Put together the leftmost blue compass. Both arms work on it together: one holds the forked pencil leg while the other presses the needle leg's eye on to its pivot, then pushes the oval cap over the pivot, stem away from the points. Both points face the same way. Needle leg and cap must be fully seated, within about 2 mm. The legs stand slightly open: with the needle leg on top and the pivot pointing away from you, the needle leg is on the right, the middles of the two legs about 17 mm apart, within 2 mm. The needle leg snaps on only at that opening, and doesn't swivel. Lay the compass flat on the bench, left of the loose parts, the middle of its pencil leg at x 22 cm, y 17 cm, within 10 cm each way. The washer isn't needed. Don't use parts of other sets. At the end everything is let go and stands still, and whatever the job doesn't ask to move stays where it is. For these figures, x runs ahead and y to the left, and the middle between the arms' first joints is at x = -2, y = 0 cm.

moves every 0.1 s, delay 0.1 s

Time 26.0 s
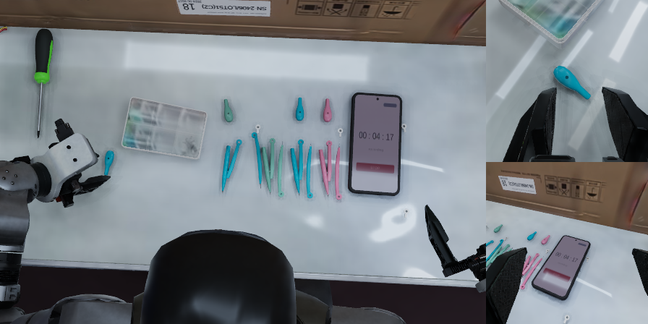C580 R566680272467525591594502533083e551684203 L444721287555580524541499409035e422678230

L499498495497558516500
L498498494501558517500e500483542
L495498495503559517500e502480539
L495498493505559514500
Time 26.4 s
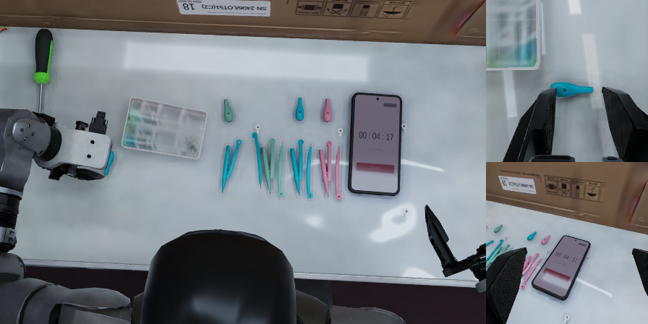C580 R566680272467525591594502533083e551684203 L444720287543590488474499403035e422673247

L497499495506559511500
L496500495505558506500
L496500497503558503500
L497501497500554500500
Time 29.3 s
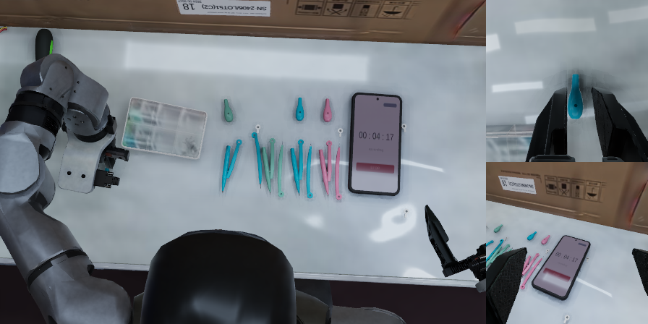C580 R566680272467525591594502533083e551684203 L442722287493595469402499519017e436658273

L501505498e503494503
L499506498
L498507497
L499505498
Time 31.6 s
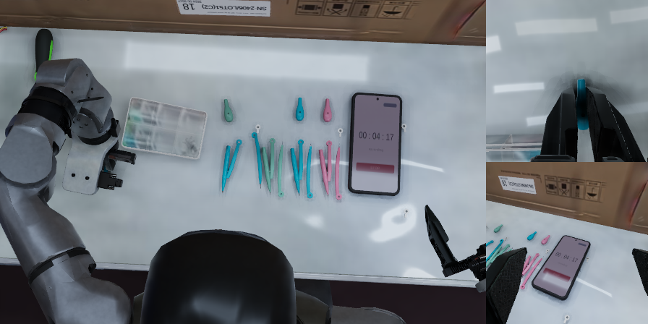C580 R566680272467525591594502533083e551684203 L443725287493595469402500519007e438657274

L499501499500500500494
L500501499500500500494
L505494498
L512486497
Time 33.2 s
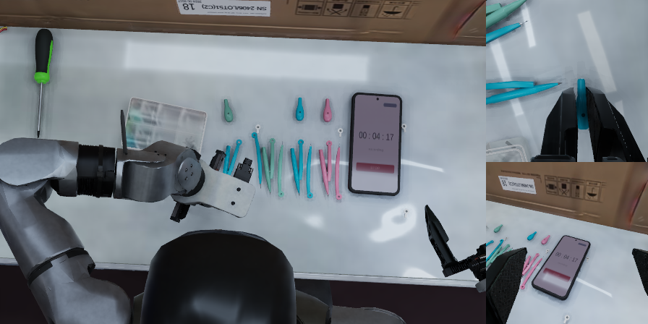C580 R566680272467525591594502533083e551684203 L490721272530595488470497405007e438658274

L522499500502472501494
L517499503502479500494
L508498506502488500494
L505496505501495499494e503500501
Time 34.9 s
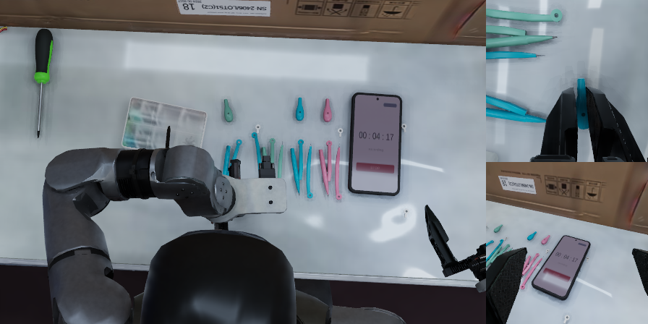C580 R565680272467525591594502534077e551684204 L499722271530595500504498400007e448672274

R489508504500482499475 L500509499
R486510505500477499494 L499512498
R482513506495472496500e527484510 L499510498e497492503
R480515507491469492500e534476514 L498508499e497490504
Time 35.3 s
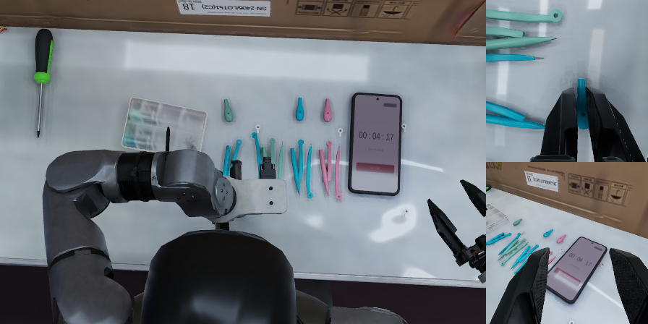C580 R562683274448526582585501553046e556683207 L500724271531595500504499400007e448672273

R476515507488466488500 L497506498
R476515507488466487500 L498505496
R477516506489466483500 L498503498499499500515
R479518505490466481500e524471536 L498502499499499501515
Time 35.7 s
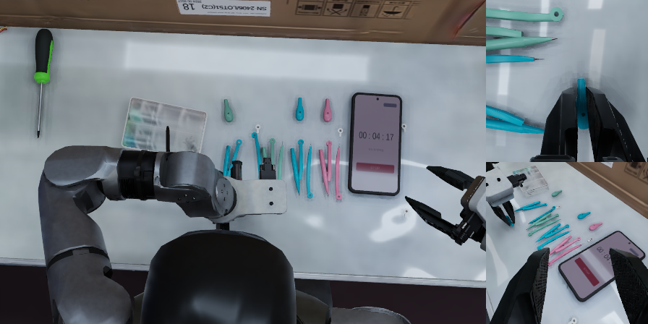C580 R554687277426545550557500582046e568675214 L500725271531595501504499400008e448670275

R479518505492466480500e520469538 L498495499499499501511e499491504
R478517505493466480500 L498488498e499487506
R477517506496467481500 L496483501501487492525
R479519505498467478500 L494484504502474484525
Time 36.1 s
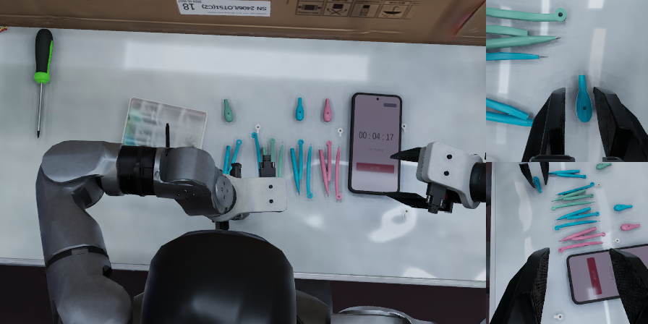C580 R546692280426566514517499598046e574666229 L499723272531595502506500400026e446668274

R481520504500467477500e497484541 L492485511506465478514
R482520503502467477500 L495484516510464476500
R483519503503468479500 L494486520514464478500
R483518503505470480500 L494487523518464479500
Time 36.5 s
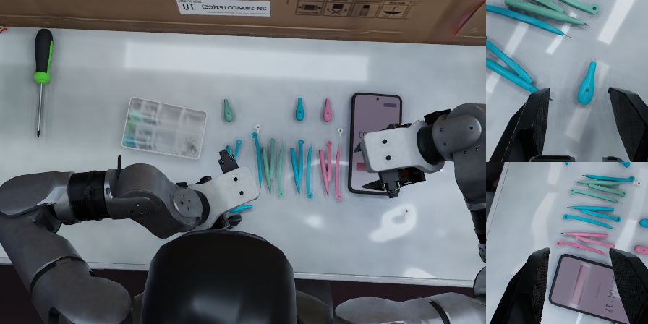C580 R538697282446583488476498597046e574661244 L495720273546586520545497411045e433672264

R486516503506473483500 L492489524516463485500e491525460
R487514503507476485500 L489491525514463490500e503527467
R490510505508479488500 L490494524509466496500
R490507505508482490500 L489498520506469499500
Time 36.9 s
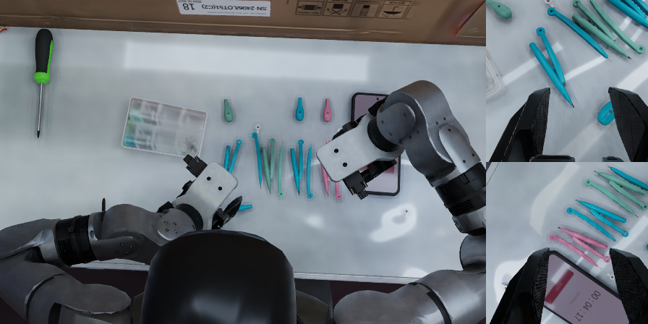C580 R533703283468593479446500584046e570660253 L493719280543573552578498438045e429681251

R493504506507486493500 L491503512502476500500
R493501506507489495500e495490511 L492507506501481501500
R496499506505494497500e498489507 L495505503500489501500
R498498504503497499500 L498502500500495501500
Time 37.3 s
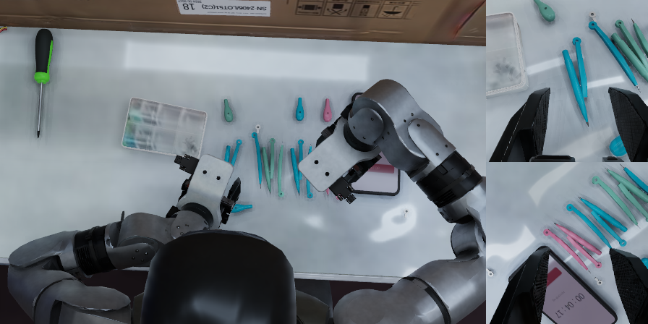C580 R531705284480596480433501574046e568659257 L492719285527571565592499462045e433687248

R499497503 L498502498
R499495506 L501501496
R499494507 L501501496
R499494507503500500500 L501501496
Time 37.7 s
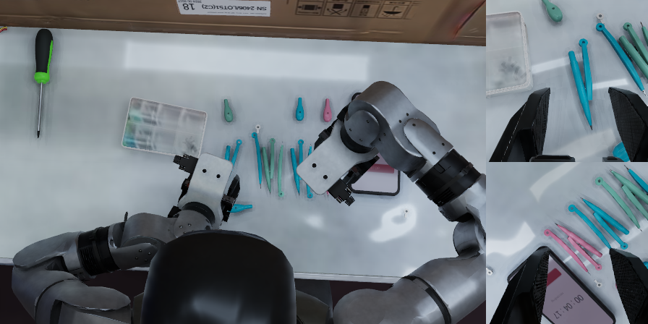C580 R531706284481596480431502572046e568658258 L491720286525571566594500465045e434687247

R499495505 L501501497
R499497503 L501500498
R500498502
R500499502
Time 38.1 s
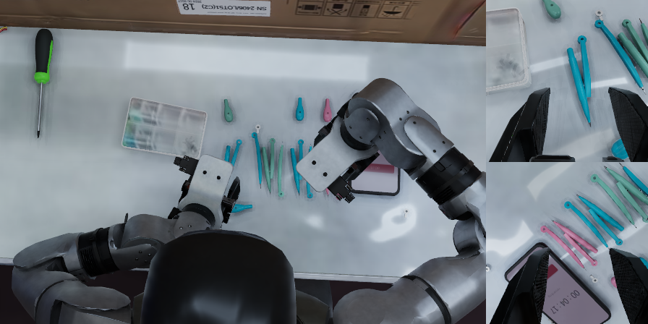C580 R530705285481596481431501572046e567658258 L491720285525571565593500464045e434687247

hold
hold
hold
hold
L501501500500500500480
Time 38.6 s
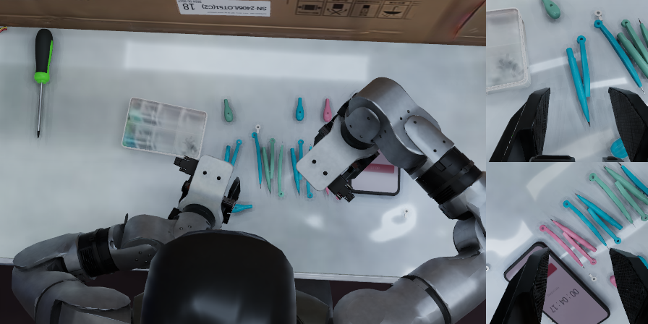C580 R530705285481596482431500573046e567657258 L491720285525571565593500464045e434688247

L502503500500500500480
L502504501500501500488
L501505501
L501505501
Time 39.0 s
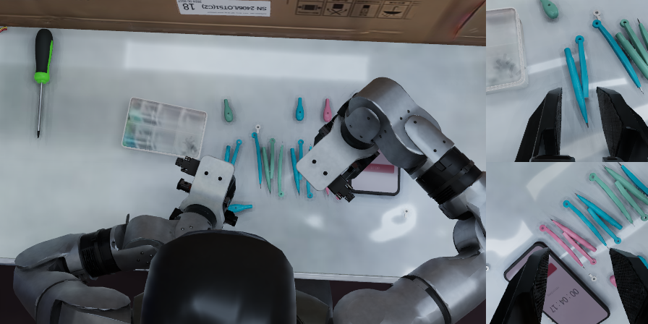C580 R530705285481596482431500573046e567657258 L492720285525571566593500464025e435688247

L501503501
L501504501
L501504501
L501505501
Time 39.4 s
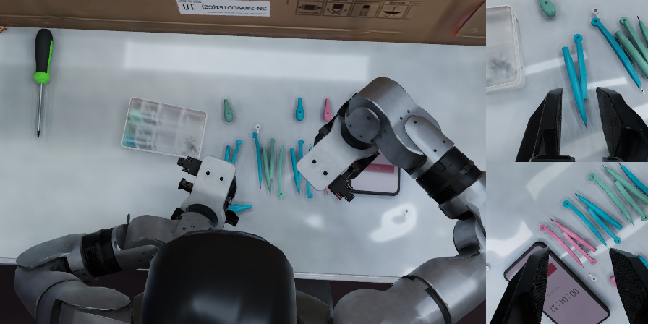C580 R530705285481596482431500573046e567657258 L492722285526571566593500464025e435688247

L501505501
L501506501
L501504500
L501504500
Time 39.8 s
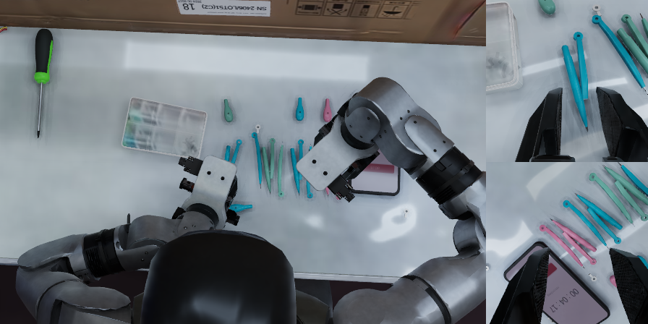C580 R530705285481596482431500573046e567657258 L492723286525571566593500464025e435688247

L500504500500501500500
L500505501
L500506500
L499506501
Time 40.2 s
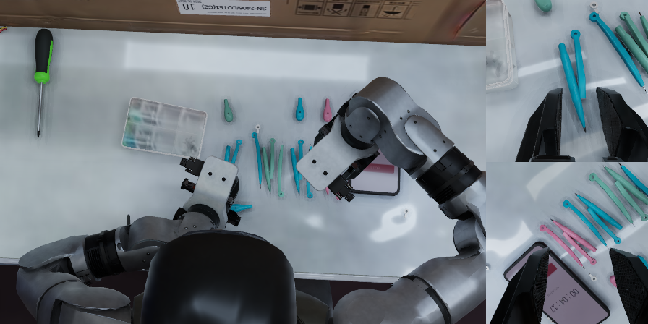C580 R530705285481596482431500573046e567657258 L493724285526571565593500463025e436689246

L500505500
L500505500
L500504500
L500503500
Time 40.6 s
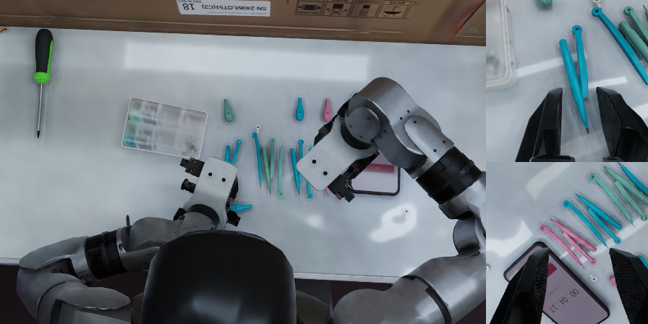C580 R530705285481596482431500573046e567658258 L493725286526571566593500463025e436689246

hold
hold
hold
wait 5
L500501499499501500475
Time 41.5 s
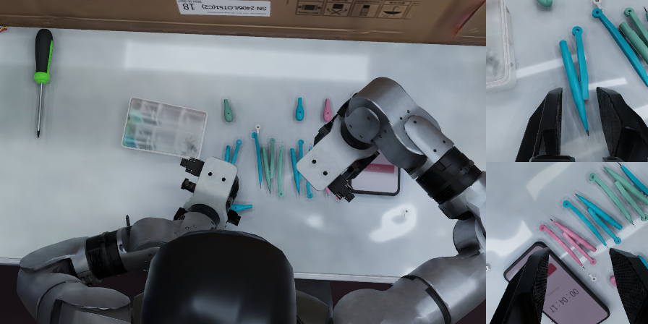C580 R530705285481596482431500573046e567658258 L493726286526570566593500463025e436689246

L500501499499501500475
L500501499499501500488
L500501499499501501488
L499501499500500501488
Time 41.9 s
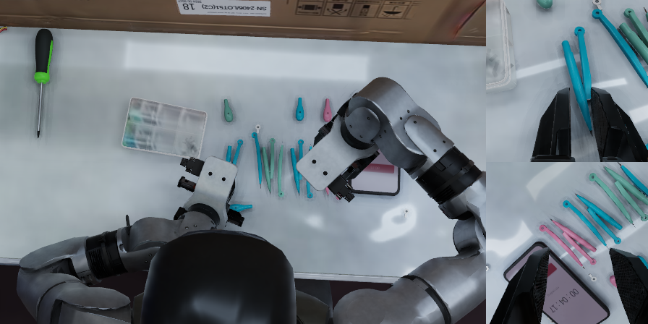C580 R530705285481596482431500573046e567658258 L493726286526570566593500463013e435689246

L496492498500502501490
L493482498500504500490
R489504505503491498500 L481474495500519500490
R478507511506481496500e481498522 L471467495501531498490
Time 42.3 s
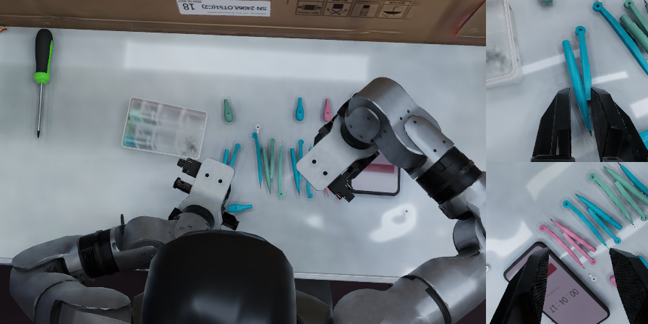C580 R530705286481597482430500572046e566658260 L490724284529572563590501457013e432684246

R467513517510469493500e468499531 L462472491501541498490
R465519518512463490500 L466476489501545495490
R462525519513459491500 L463482492503546495490
R464525522515459493500 L461487494504547495490
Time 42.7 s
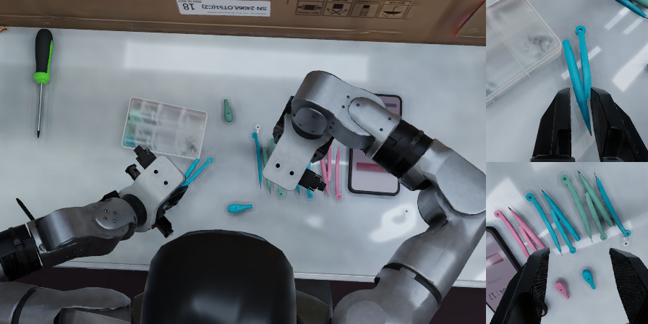C580 R516708292493599490408497540046e555658269 L474718280553575540563498422013e416661243

R467525522510461496500 L459493494505546496490
R470526521505462497500e446497514 L454499494505544498490
R482524514501472497500e455497509 L456506494505528500490
R496523510500482496500 L461510496504513501490e500516495
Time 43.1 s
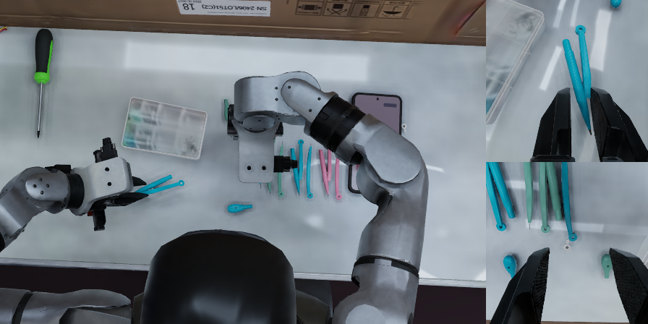C580 R501716300497600500400497493046e539659276 L460717277571570508516495401013e415654240

R503515504499492498500 L472510499503503501490e500514494
R504507503500497498500 L483509505504501501490
R504501502 L490502509505501502490
R503500501 L494500506504500501490
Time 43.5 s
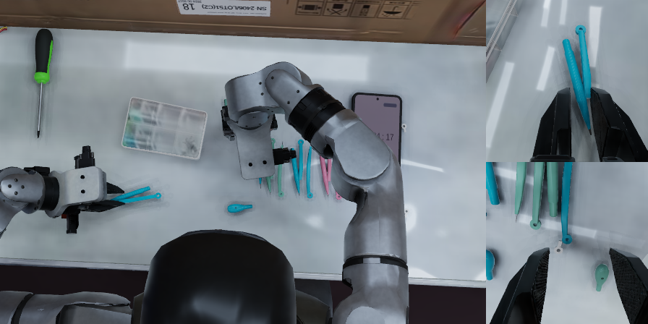C580 R501720302499600499402499482046e532659277 L452722274571570503509495401013e415659239

R502500501 L496496507504500501490
L497496507504500501490
L497496507503500501490
L498496507503500500490
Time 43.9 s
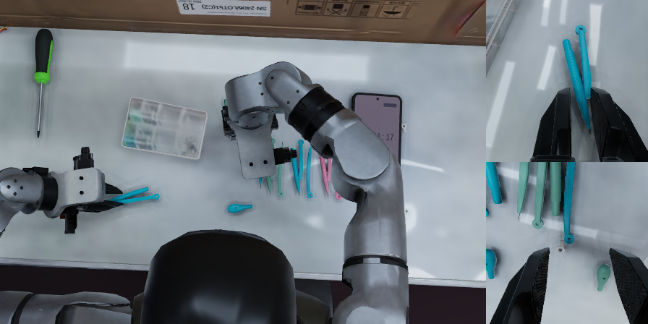C580 R501720302500600500402500482046e532659277 L451723274571570503509496400013e415660239

L498497506
L498498504
L500499502
hold
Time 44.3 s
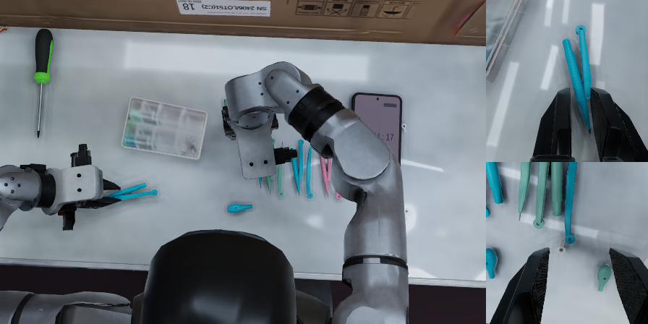C580 R502720302500600500402500482046e532659277 L450722276571571505509498400013e415660239

hold
hold
R501502498500500500470
R503503497500500500470
R504504497500501500482
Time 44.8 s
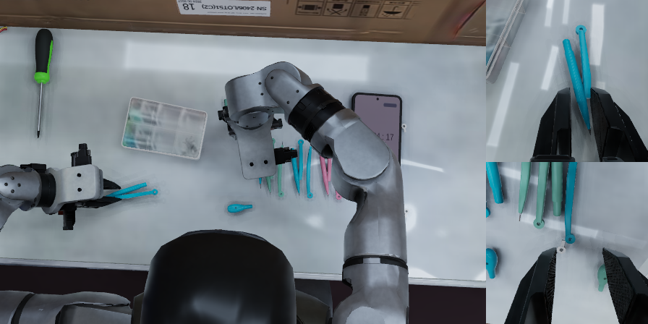C580 R502721302500600500402500482027e532659277 L451722276571570505509498400013e415660239

R505505498
R505505498500502500500
R506505498
R506506498
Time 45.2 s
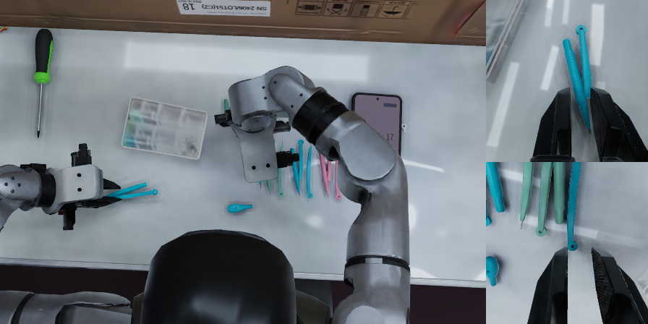C580 R503722301499600499402499483017e533660277 L451722276571570505509498400013e415660239

R504506498500502499500
R504506499
R503507499
R503508499
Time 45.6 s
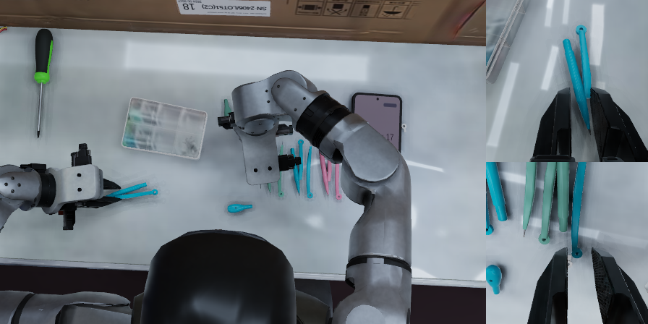C580 R504723300500600499401499484017e535661277 L451722276571570505509498400013e415660239

R503507500
R502505500
R501505500
R501504499
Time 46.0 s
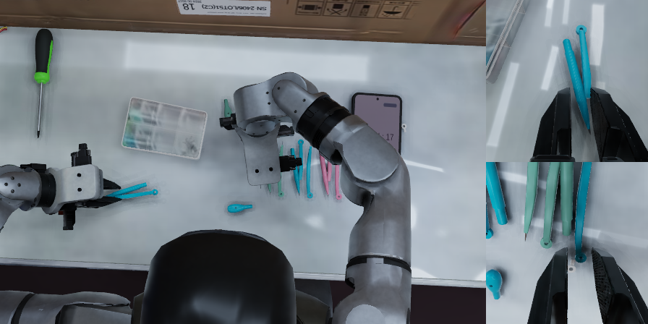C580 R504725300500600500401500485017e535662276 L451722276571570505509498400013e415660239

R501503499
R502502499
R502502499
R502502499
R501501499
R501502499
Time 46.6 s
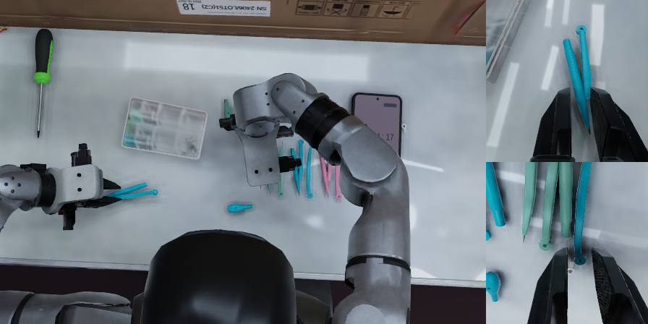C580 R504725300500600500401500485017e534662276 L451722276571570505509498400013e415660239

hold
hold
R501501499500501500483
R501501499500501500483
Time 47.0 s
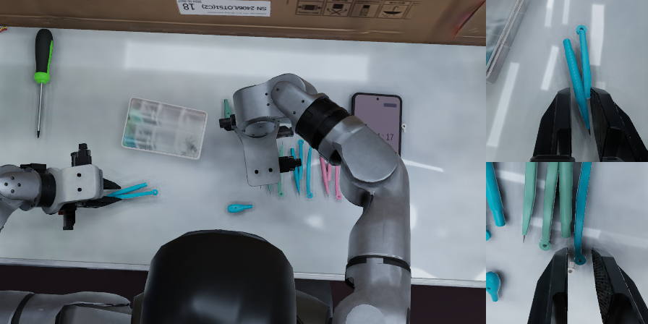C580 R504725300500600500401500485012e534662276 L451722276571570505509498400013e415660239

R499501499500500501494
R499501499499500501494
R499501499499500500494
R496492494499506501494
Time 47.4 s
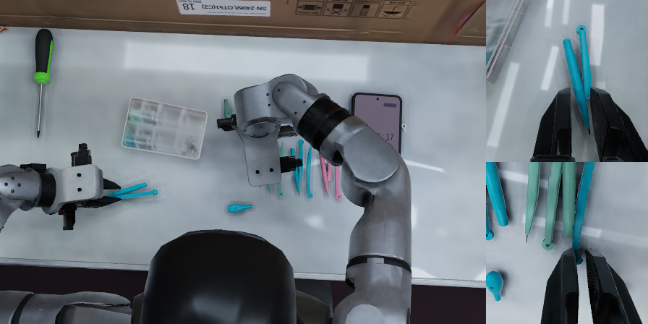C580 R504725300500600500401500485007e535662276 L451722276571570505509498400013e415660239

R493484489499512501494
R483479478500528502494
R475479471500541502494
R470486463500549502494
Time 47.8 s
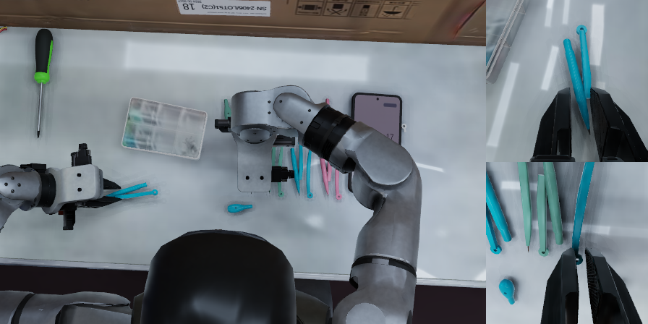C580 R503722296501600500400501505007e538664275 L451722276571570505509498400013e415660239

R471492463500552502494
R474501468501548501494e479513497
R478507474502545501494e474510497
R489513484502528499494
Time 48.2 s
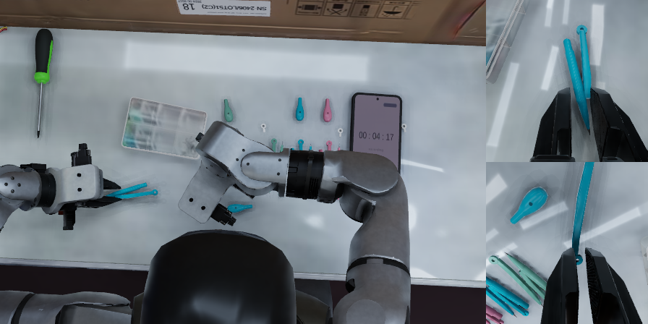C580 R493721283500600499419501559007e536670273 L451722276571570505509498400013e415660239

R494515490501514500494
R498509498501503500494
R498504501e498498501
R497500501501499501514
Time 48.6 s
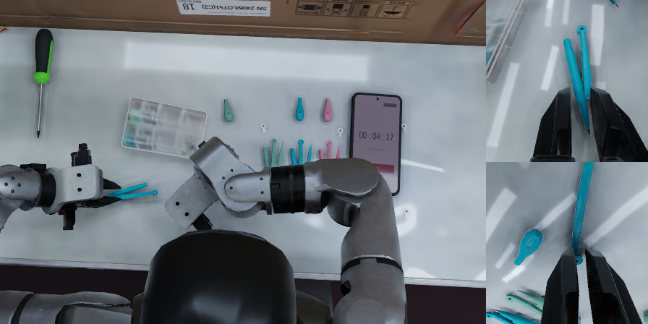C580 R492725280502600499432502573007e532672272 L451722276571570505509498400013e415660239

R497499499500499501510
R498499499500500501507
R497499499
R498499499
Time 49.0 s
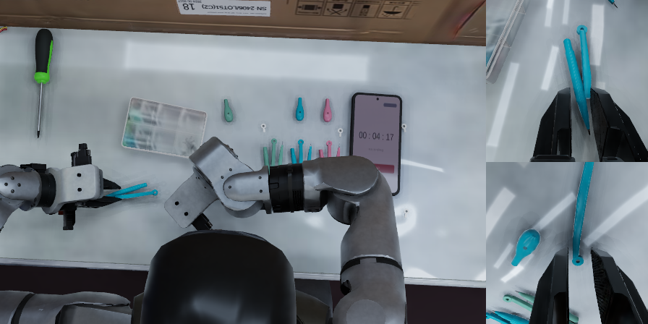C580 R491725280501600500432501573016e532672272 L451722276571570505509498400013e415660239

hold
R499497499494499507506
R500496500487500513506
R499494501480499520500
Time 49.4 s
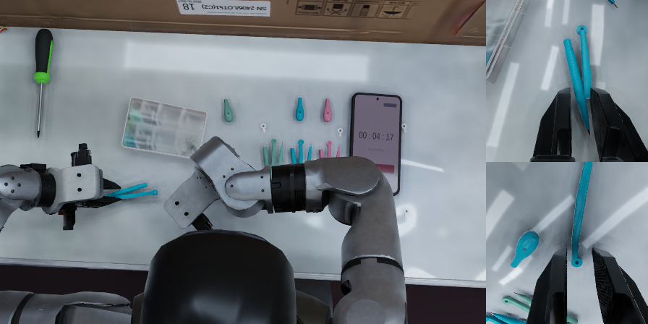C580 R491725280497600496432501573019e533672272 L451722276571570505509498400013e415660239

R497492503477499524500
R498492505476499526500e522499496
R498492506476500527500e513500497
R498494505480500523500
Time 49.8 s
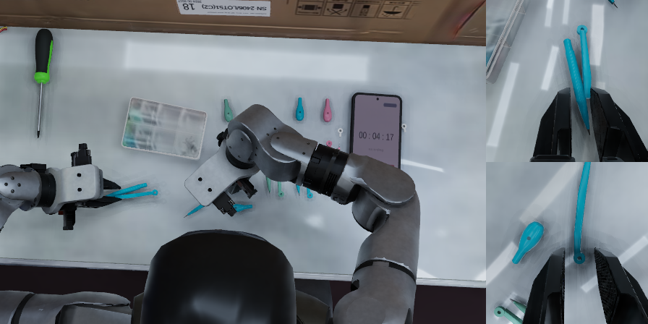C580 R492725280472592471431502573021e541673270 L451722276571570505509498400013e415660239

R498495504484501519500
R499496503491500511500
R499496501496500505500
R499497501
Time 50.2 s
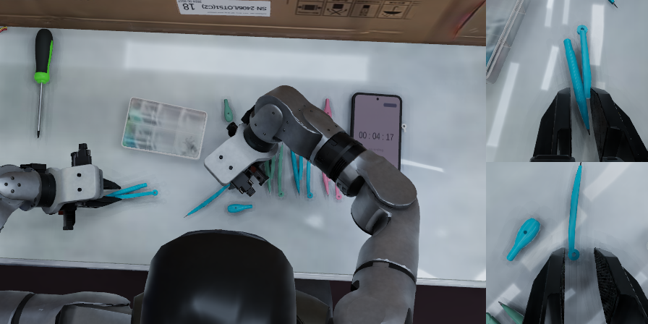C580 R491724281455579458432500573021e542674269 L451722276571570505509498400013e415660239

R499497500
R499497501
R499497501
R500498501
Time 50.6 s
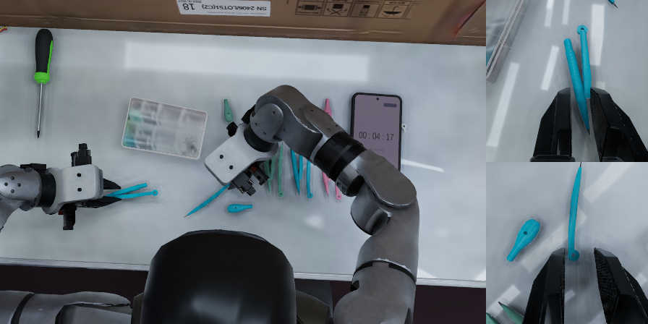C580 R491724281455579458431500573021e542674269 L451722276571570505509498400013e415660239

hold
hold
hold
R502501500500501500500
R504503500500502500500
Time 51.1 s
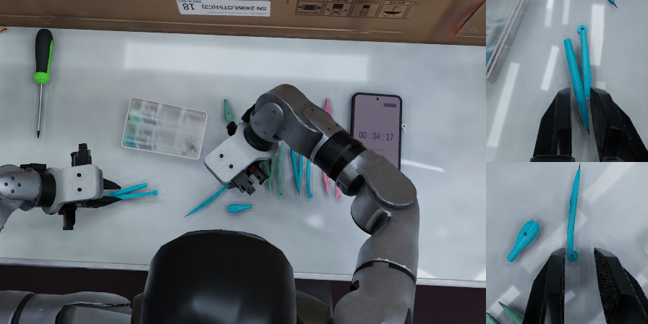C580 R491723281455578457432500573021e542674269 L451722276571570505509498400013e415660239

R504504500500503501500
R503504499
R501505499
R501506499500501500500
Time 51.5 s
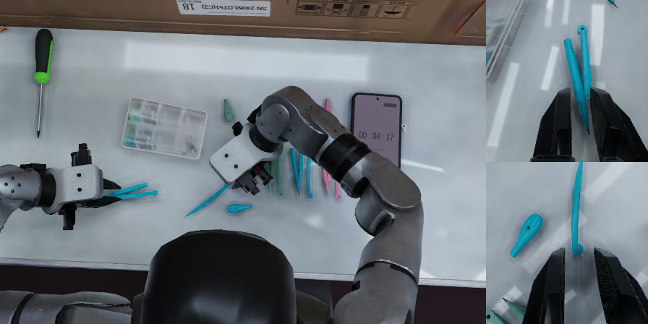C580 R493724281453578458433500575021e543675268 L451722276571570505509498400013e415660239

R501506499
R500504498e501497502
R500503498e501497502
R500503497
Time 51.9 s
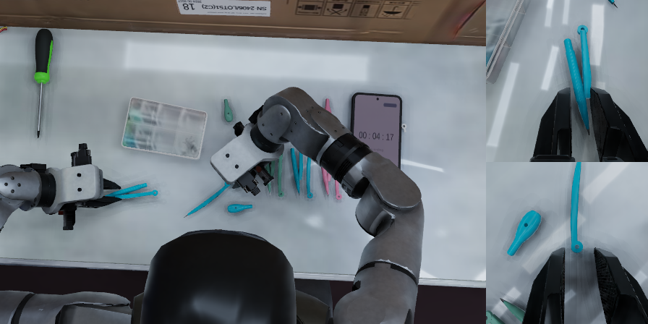C580 R493725282453578459434500575021e543675268 L451722276571570505509498400013e415660239

R500502498
R501502498
R501502498
R501502499
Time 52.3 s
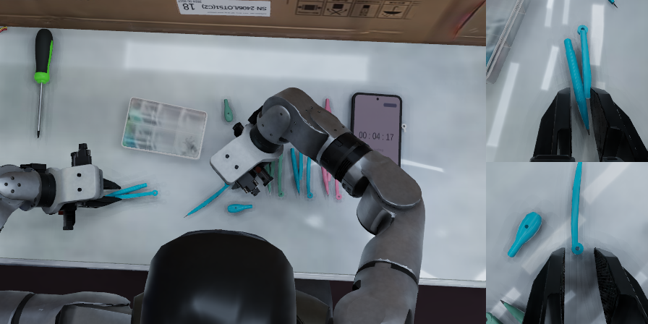C580 R493725281453578459434499575021e543674269 L451722276571570505509498400013e415660239

R501502499
R501502499
R501502499499500500479
R501502499499500500479
